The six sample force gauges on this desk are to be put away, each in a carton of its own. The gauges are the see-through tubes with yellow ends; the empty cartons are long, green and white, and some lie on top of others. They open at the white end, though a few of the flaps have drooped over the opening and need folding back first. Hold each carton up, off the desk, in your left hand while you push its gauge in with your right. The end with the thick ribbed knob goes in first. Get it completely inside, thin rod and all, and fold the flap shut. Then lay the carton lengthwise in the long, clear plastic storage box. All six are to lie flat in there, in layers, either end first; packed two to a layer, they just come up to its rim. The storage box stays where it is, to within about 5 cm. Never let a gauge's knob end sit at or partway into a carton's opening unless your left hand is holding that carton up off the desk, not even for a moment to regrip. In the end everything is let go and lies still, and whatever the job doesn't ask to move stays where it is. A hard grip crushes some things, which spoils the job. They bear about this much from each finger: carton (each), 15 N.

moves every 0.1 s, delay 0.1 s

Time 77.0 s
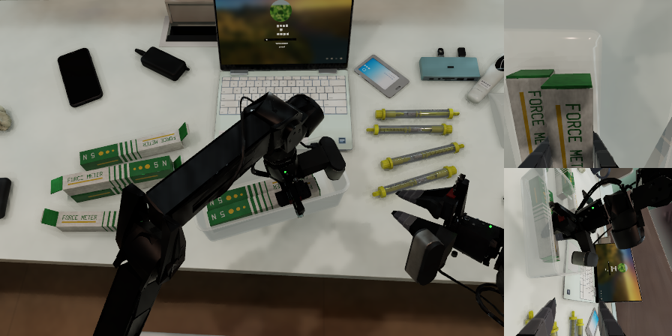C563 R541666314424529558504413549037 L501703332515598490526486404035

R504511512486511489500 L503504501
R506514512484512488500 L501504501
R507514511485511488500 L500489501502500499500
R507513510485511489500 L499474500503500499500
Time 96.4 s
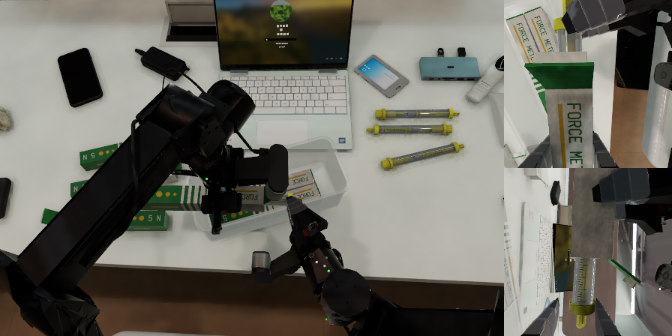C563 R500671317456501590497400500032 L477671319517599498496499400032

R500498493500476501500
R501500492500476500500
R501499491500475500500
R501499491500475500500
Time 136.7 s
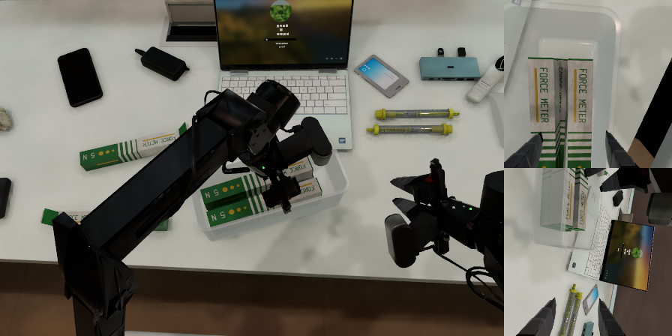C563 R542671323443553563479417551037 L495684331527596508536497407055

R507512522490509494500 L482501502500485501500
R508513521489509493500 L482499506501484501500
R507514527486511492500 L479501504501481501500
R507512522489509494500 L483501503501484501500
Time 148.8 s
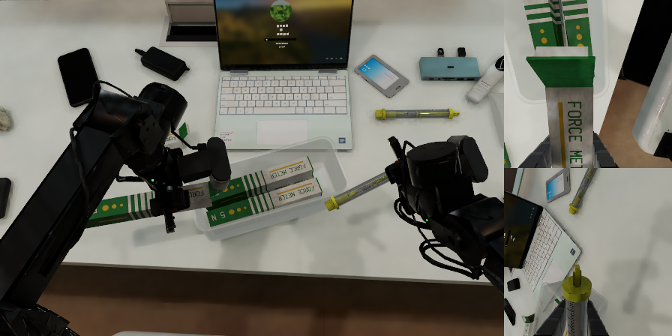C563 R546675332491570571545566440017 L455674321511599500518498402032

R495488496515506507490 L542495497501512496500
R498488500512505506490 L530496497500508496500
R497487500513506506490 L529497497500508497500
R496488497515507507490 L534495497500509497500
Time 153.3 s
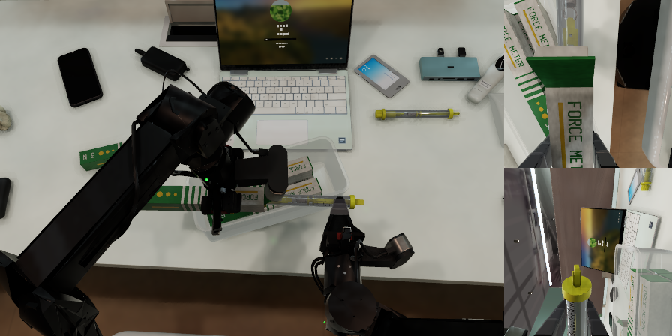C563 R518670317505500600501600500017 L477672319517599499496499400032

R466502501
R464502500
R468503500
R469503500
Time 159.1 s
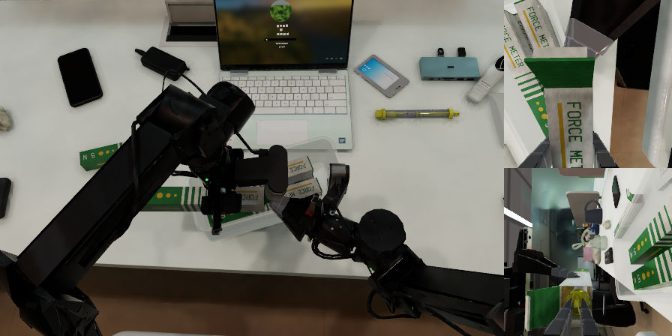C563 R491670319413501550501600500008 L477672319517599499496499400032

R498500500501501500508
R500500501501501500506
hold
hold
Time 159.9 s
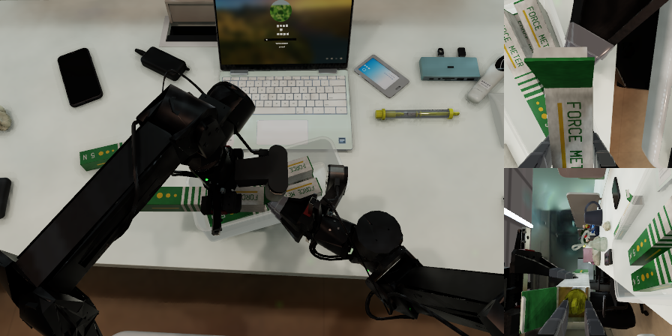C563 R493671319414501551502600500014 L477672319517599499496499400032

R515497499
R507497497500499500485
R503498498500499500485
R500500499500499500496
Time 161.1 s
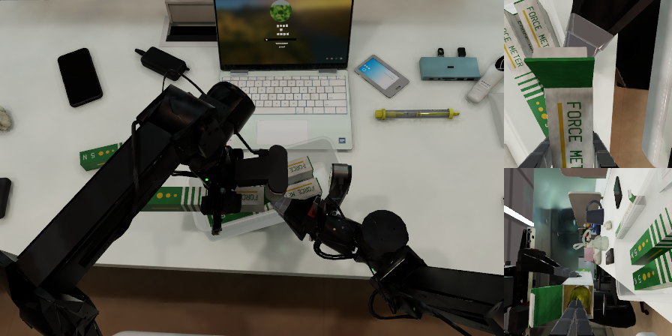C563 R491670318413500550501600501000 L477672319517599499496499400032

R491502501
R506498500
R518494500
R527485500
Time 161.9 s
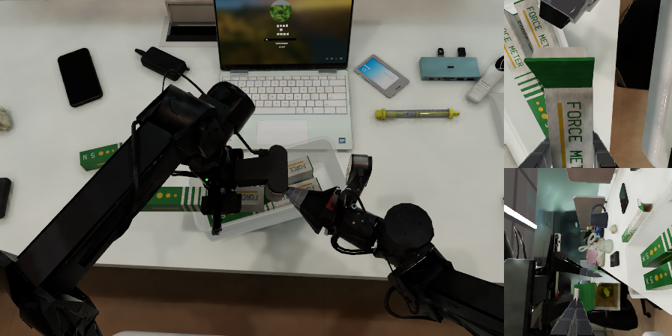C563 R498660318414499551501600502000 L477672319517599499496499400032

R486491500
R483503500
R484508501
R494512502
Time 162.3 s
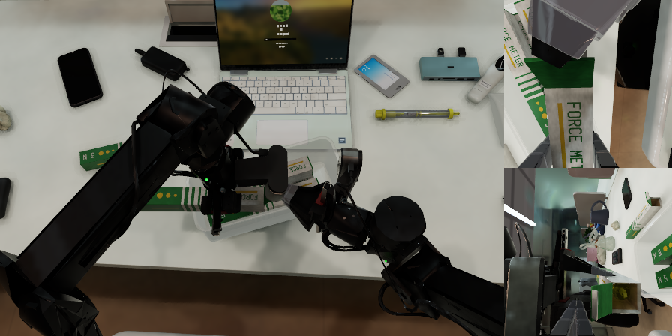C563 R493659318413502550502600500000 L476672319516599499496499400032

R503511502
R506518500
R505523499
R500523498 L502499499
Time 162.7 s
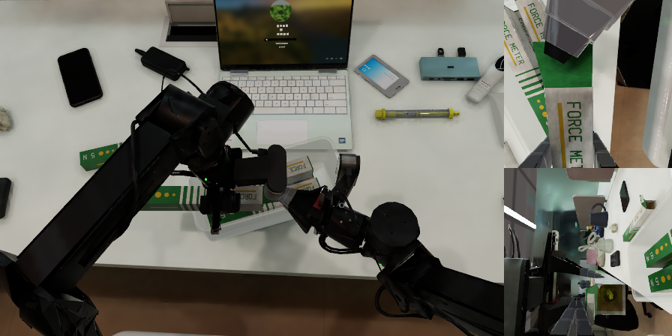C563 R494665318414501551502600500000 L476672319517599499496499400032

R497517499
R493512500
R491509500
R490504500
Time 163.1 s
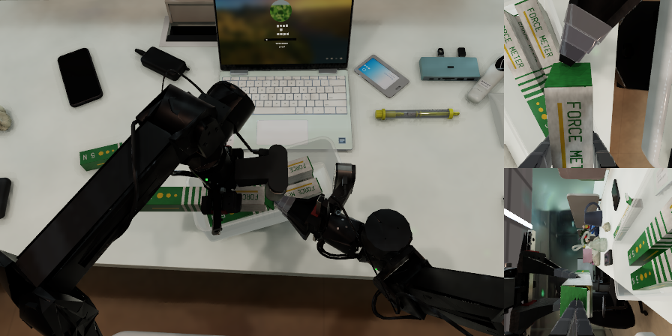C563 R493670319414502551502600500000 L477671319517598499496499400032

R489500501
R492498501
R495497500
R512495500
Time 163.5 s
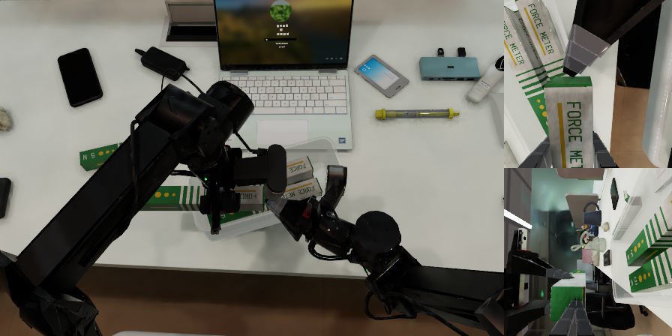C563 R490672319414502551502600500000 L476671319516599499497500400032

R527493499 L502500499
R526493499
R527496498502500498538 L506503506500498500500
R532499497502500495538 L512506511500495500500
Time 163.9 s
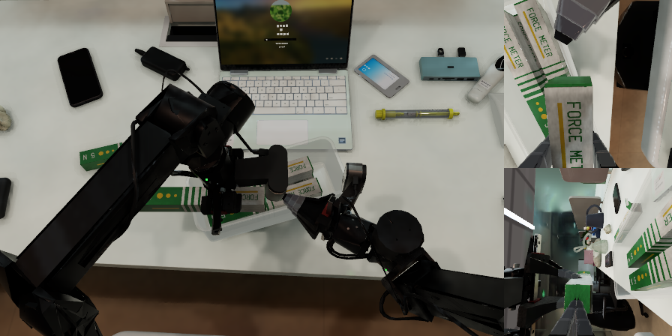C563 R499669318414501551502600502010 L477671319517598499497499400032

R538499497503501494528 L517508514500493500500
R524500497502500496508 L511506509500495501500
R524502497502500496500 L514507512500494501500
R530502496503500494500 L518508516500492501500
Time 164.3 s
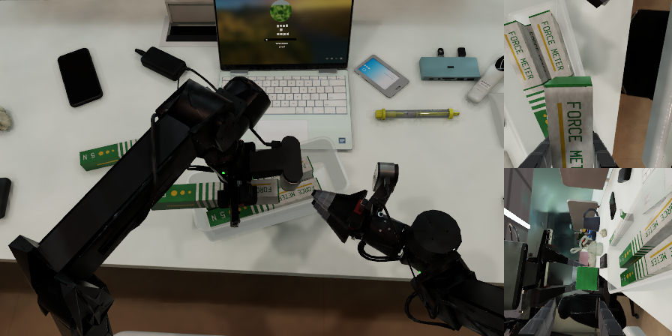C563 R510668318415503553507600505037 L483673323518598499502499400032

R537501497504501493500 L523512519500490501500
R524502496502500495500 L514508514500492501500
R524503496502500495500 L514507514501492501500
R529502496503500495500 L516507515501491501500
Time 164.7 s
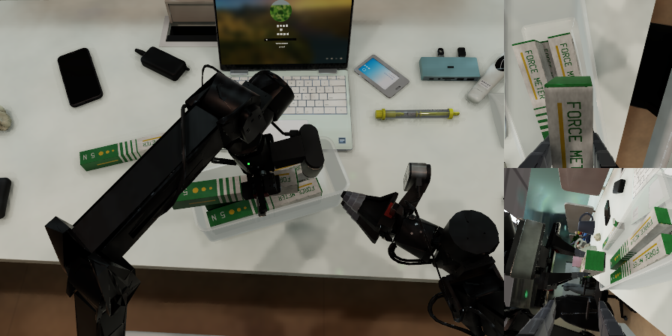C563 R522668316417506555513599509037 L491676328519598501511498401032

R531501497503501494500 L517509516500491502500
R524502496502500495500 L514508513500493502500
R519503496501499496500 L509506510500494502500
R516503497501499497500 L505504507500495502500
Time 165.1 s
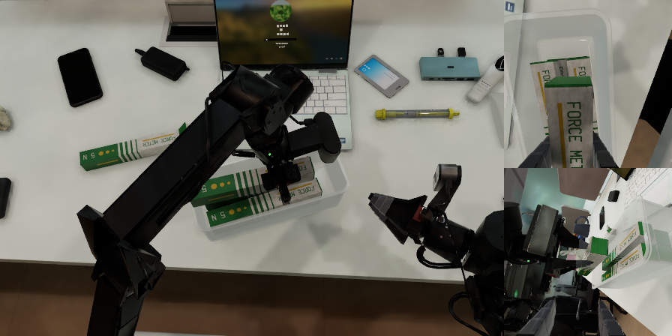C563 R533667315418509557520597514037 L498679334519598503521499402032

R513502497 L503504505500496502500
R510501498500500498500 L502503504500497502500
R508501498500500498500 L501503504500498502500
R507501499 L501503503
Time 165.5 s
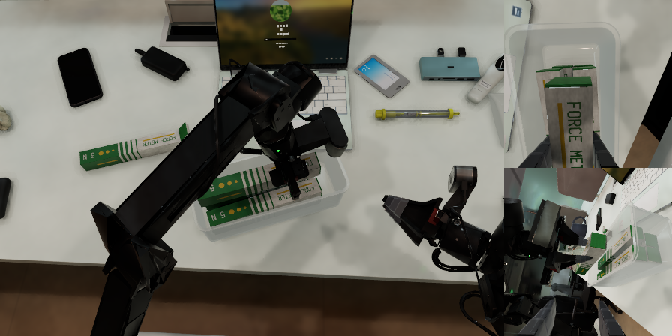C563 R538668315418510557522596514037 L500679335519598503524499403032

R507500499501499498500 L500503503500498502500
R507499499 L501503503500497502500
R506499499 L500503503500497502500
R503500500 L499503502
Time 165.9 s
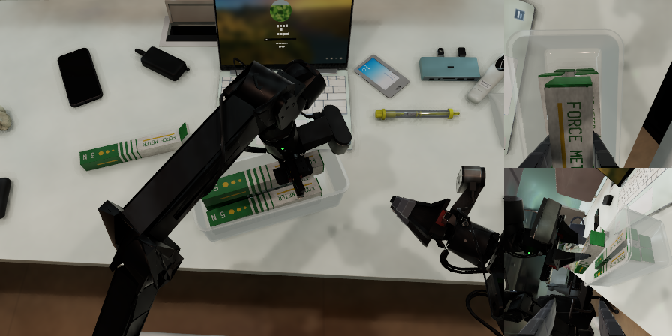C563 R540668314419511557524596515037 L502680336519598503526498403032

L497502501
L497502501
L497502501
L497501501
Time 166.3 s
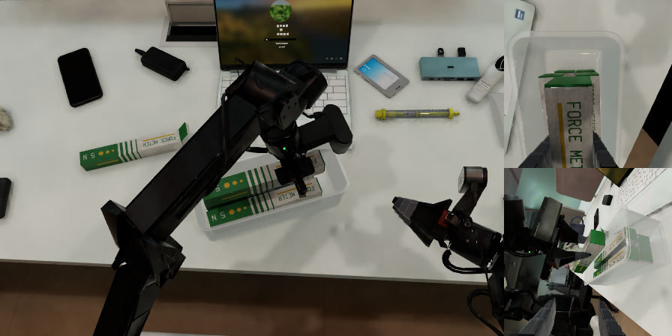C563 R541668314418511557524596515037 L502680336518598503527498404032

L498501500
hold
hold
hold
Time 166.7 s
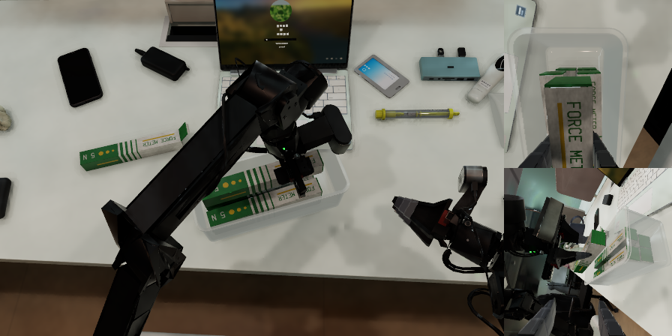C563 R541668314418511556524596515037 L501680336517598504527499404032

R505503508504496494500 L496506511502500500500
R510506516508492488500 L493512521
R513509520510489484500 L495519521503501500500
R513511519510487483500 L496522515503501500500
R512512517510486483500 L500519507504501500500
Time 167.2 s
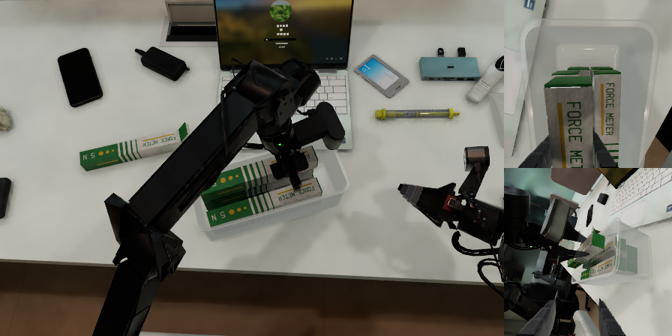C563 R546669323415520549537588528037 L499689342515599504528500404032

R512513516510486483500 L503513504505501498500
R511513515511486483500 L503504504504501498514
R512512515511486484500 L502498504503500498506
R512512516510487483500 L501498502
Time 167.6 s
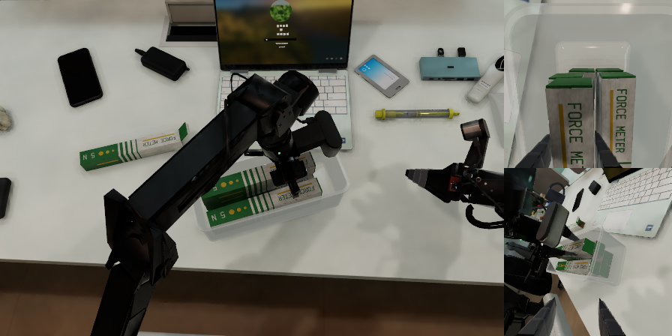C563 R550672330414532539548576543037 L499692342516598507527503404038

R513512516509487483500 L501498501
R513512515509487483500 L501484501
R513512515509487483500 L501470500
R513511516509487484500 L495470495499501494500
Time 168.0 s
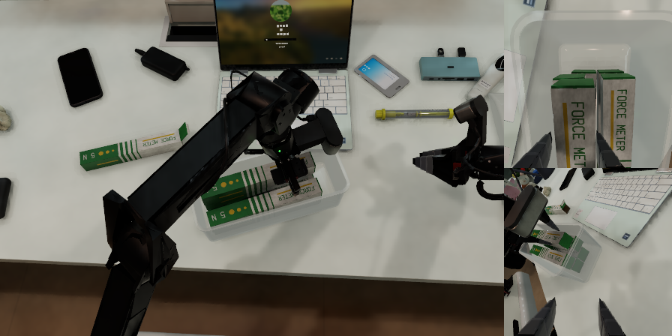C563 R557676339417548530555556562037 L500686343518598510527505404038

R513511517509487484500 L489480488497501490500
R512510514507488486500 L478491496497501492500
R510509511506490487500 L471495511500501495500
R508508509505491489500 L468503515
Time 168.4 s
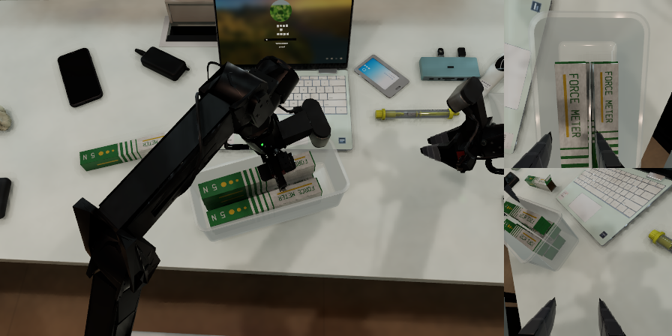C563 R562679347424560525554537576037 L492682342524597506527499404038

R507507510505491489500 L467505513500502500517
R507507510504491489500 L468502512500503500517
R507507510504492489500 L467502513500503500511
R508507510504492489500 L466504512
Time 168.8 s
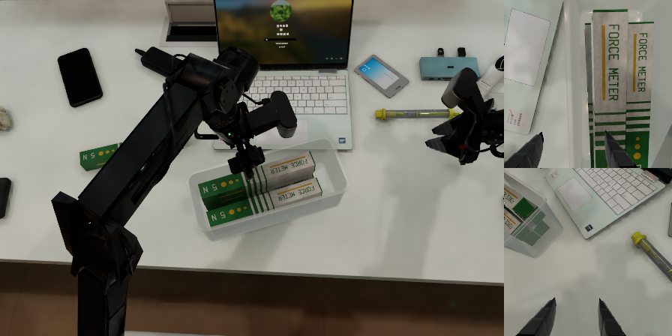C563 R565681352430568523550525583037 L481684347523597506527499404054

R508507510505492489500 L465505511
R508507510505491490500 L467504511500502500500
R508507511504491490500 L467502512
R508507511504491489500 L466503512499502500500
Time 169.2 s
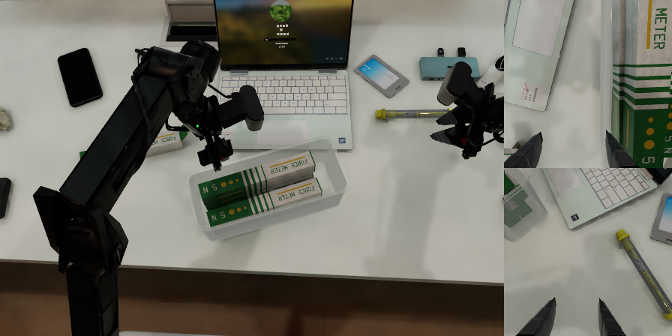C563 R569684357438575522544511589037 L467686353522597505526500404055

R508507510504492489500 L466505512499502501500
R508507510505492489500 L466507511498502501500
R508507510505492489500 L466507511499503501500
R508507511505492489500 L466507512
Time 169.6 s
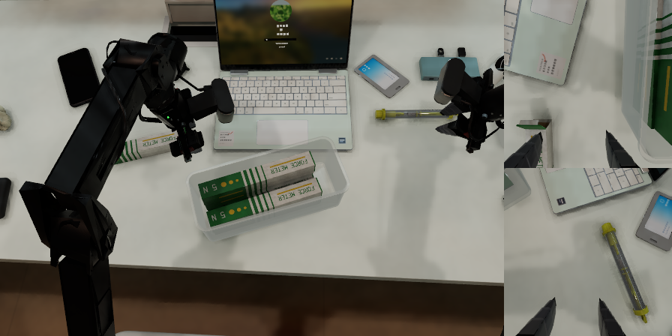C563 R573686363447582522535498594037 L454688358520598505525500403055

R508507511504492489500 L465507512499502501500
R509507511504492489500 L465507512
R509507511504491489500 L465507511498502501500
R508506511504492489500 L467506510
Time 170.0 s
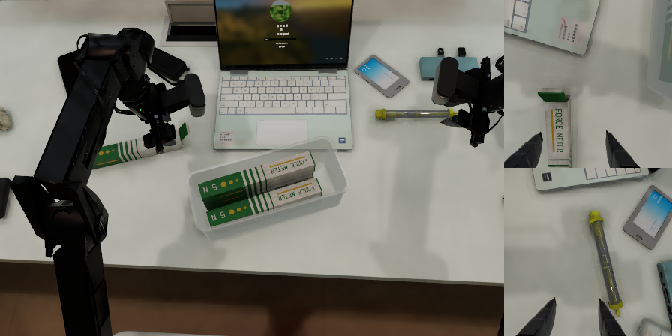C563 R577688368457587524524486596037 L440690364519598505525500403055

R507506509504493490500 L473506508498502501500
R506505507503494492500 L478505506
R505504506503495493500 L483504504
R503503504502496495500 L488503502
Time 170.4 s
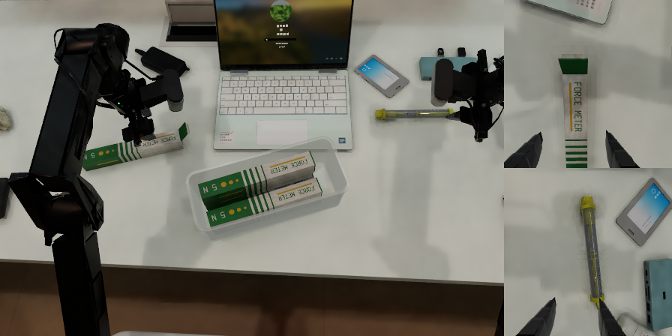C563 R580690372465590525513478597037 L430692368518598504524499403055

R503503505502496495500 L494502500
R504503506502496495500 L498502498
R504503505502496495500
R503503505502497495500
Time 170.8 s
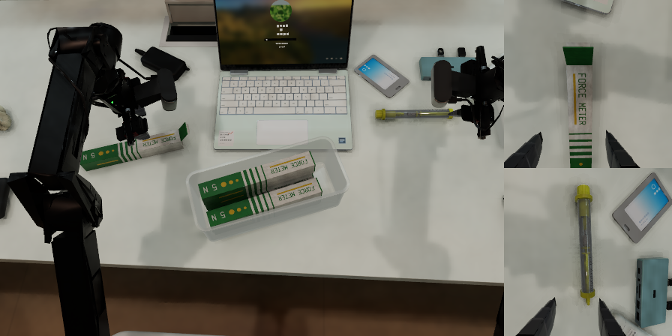C563 R581691375469591527507474596037 L428692369517598503523499403055

R502503505502497495500
R503503506502497495500
R502502504502497496500
R501501501500498497500
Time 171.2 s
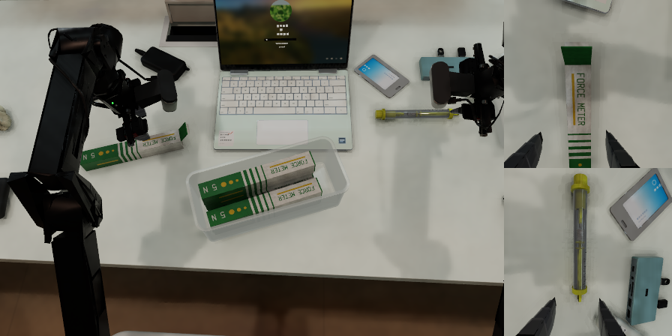C563 R583692378474592529500470595037 L428692368517598503523498403055

hold
R499501498
R499502497
R499501497
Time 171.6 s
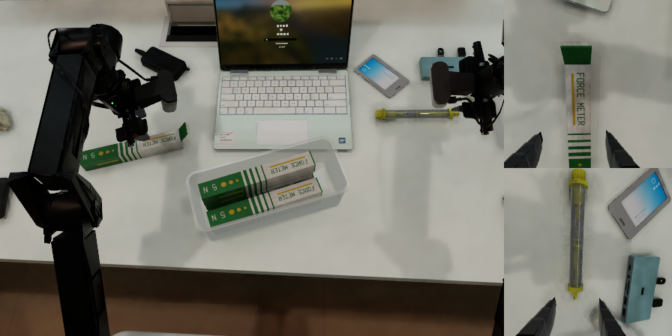C563 R583692378475592530499469595037 L428693368518598502523498403055

R499501497
R499500498
hold
hold
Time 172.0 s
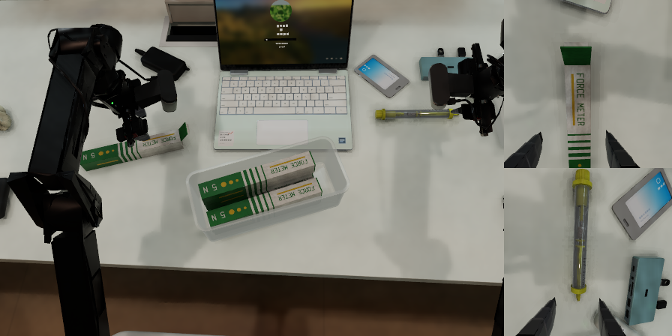C563 R583693377475593528499471596037 L428693368518598502523498403055

hold
R501513503501501500492 L502512500500501501495
R502528507501500500492 L504526500500501501495
R503524509501500500495 L503523503501501501493
R501524510502500500495 L503521505502500501491
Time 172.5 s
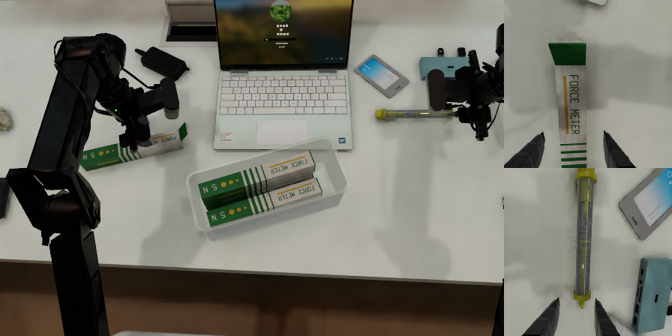C563 R583700378475593528500471596030 L428700367518598500522496403049

R500530510 L503523505502500501493
R498530511 L504525504
R495526510 L503521505
R496514506501500500481 L502512504502500501495
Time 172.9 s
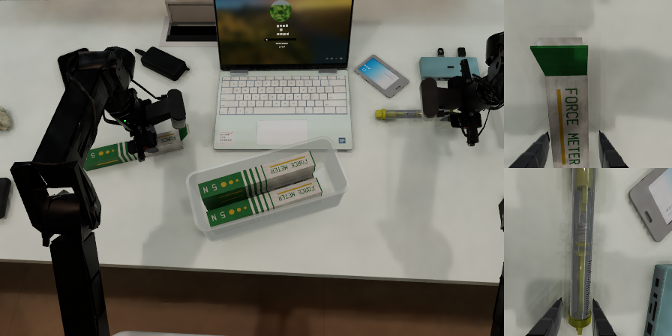C563 R583708381475593528499471596026 L429707367518598501522497402043

R498506504501500500481 L500505503502500501495
R501502502500500500490 L500501502501500501491
R501502501500500500490 L500499502501500501491
R501502500500500500490 L500499502501499501491
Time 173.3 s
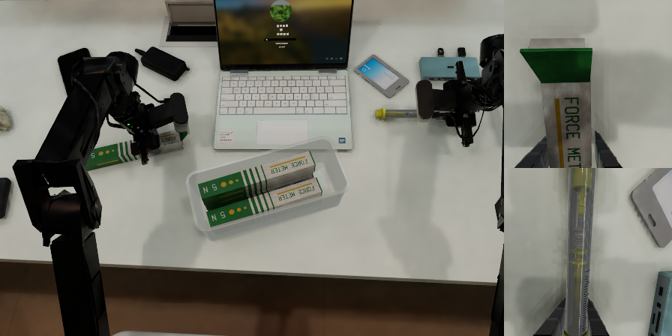C563 R582710382475592529499470595018 L430710368518598502521498402034

R501502500 L500499502501499501491
R501502500 L500499501501500501495
L499499500500500501495
R501487496501500500490 L499482499500502500495
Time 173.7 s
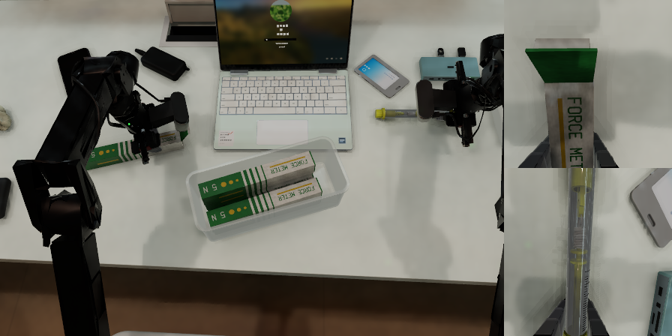C563 R582710382475592529499470595018 L430709368517598502522499402032

R502472491503500500490 L499464497500504500506
R504457478508500500490 L502449491499511500500
R505446471515500500490 L504443484498516500500
R501446469520500500490 L516452472497515500500
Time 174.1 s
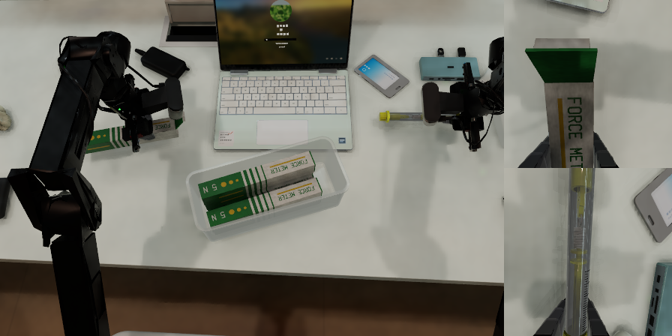C563 R583700372476591534500465594018 L430690368517598505512503401032

R497449470522499501490 L528465461495513500500
R490461475520499501490 L533478463497508500500
R487471481518499501490 L530486469499504500500
R484478484516499501490 L527494474
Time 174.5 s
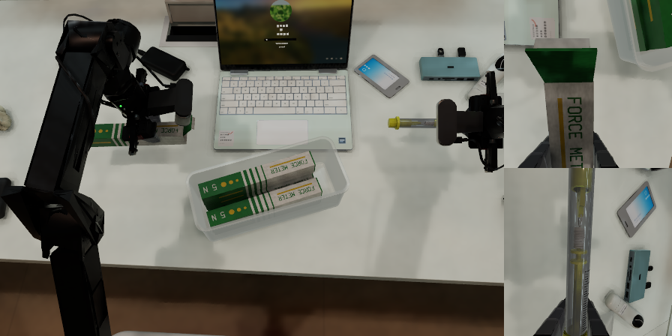C563 R582688361477583551500448585018 L440680356517598499499499400032

R487482490512499501490 L518497484
R485483491513499502490 L519496483
R482486487514499502490 L523496479500500500500
R479484484515499501490 L527494475
